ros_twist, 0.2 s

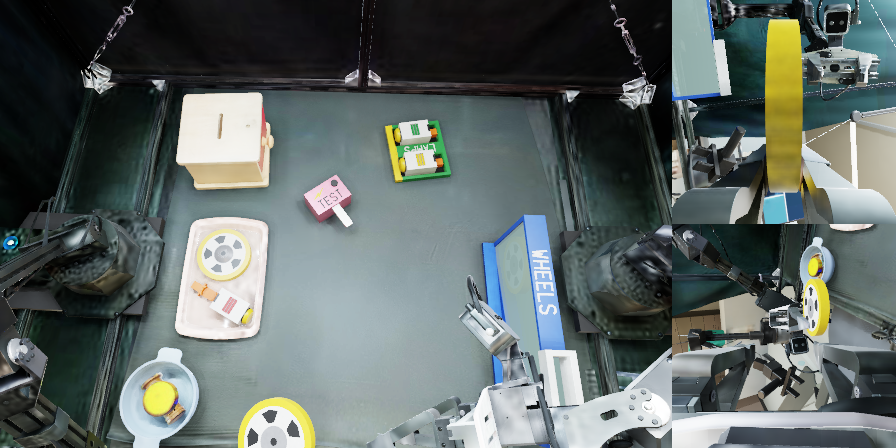R -245 -24 317, -12 88 -47, 10 -46 -88, 49. L -300 105 184, 18 -93 32, -9 30 95, 14. Camera -201 28 784, 36 2 -93, 4 -100 -1

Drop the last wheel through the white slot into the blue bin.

right_twist: {linear: {x: -0.006, y: 0.041, z: -0.047}, angular: {x: 0.03, y: -0.10, z: 0.02}}
right_gripper: {position: 0.048}
left_twist: {linear: {x: 0.024, y: -0.024, z: 0.067}, angular: {x: -0.17, y: -0.05, z: 0.13}}
left_gripper: {position: 0.000}
